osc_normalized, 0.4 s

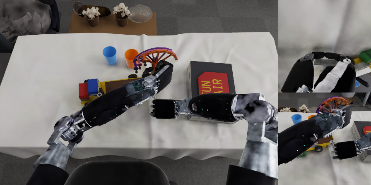R 363 -105 12, 30 33 -89, -15 94 30, 0, tips 27 31 139, 16 53 137, 2 26 75, -14 30 76, -32 34 79. L 485 -89 176, 86 6 -50, 7 -100 0, 19, tips -16 28 139, -5 71 136, 6 33 70, 22 35 69, 39 39 69. Camera 112 -23 772, 42 0 -91, -1 -100 0

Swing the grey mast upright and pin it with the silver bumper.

[0.054, 0.006, 0.010, 0.010, -0.018, -0.001, 1.00, 0.000, 0.000, 0.000, 0.000, 0.000, 0.000, 0.000, 0.000, 0.000, 0.000, 0.000, 0.000, 0.000, 0.000, 0.000, 0.001, 0.007, -0.008, 0.000, 0.000, 0.000, 1.00, 0.000, 0.000, 0.000, 0.000, 0.000, 0.000, 0.000, 0.000, 0.000, 0.000, 0.000, 0.000, 0.000, 0.000, 0.000]
